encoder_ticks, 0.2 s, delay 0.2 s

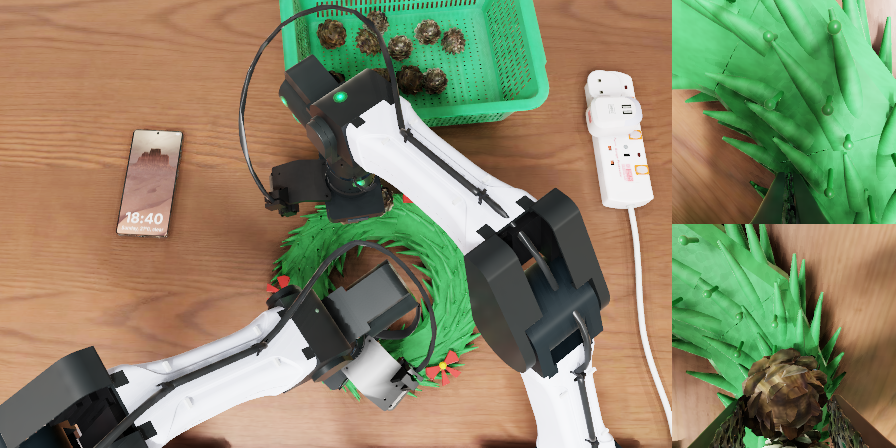R joints 37 126 104 -68 -1 -63, 341 2 62, -2 -1 -100, 99 16 -2, 38. L joints -58 90 47 -31 0 75, 166 -5 44, 13 -22 -97, -73 64 -25, 0. Camera 34 30 899, 32 -1 -95, 0 -100 1
2472,3481,3231,1273,2041,1334,38,1388,3073,2581,1699,2053,2903,0

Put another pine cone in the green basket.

2471,3460,3322,1197,2042,1334,0,1391,3104,2560,1688,2049,2903,0
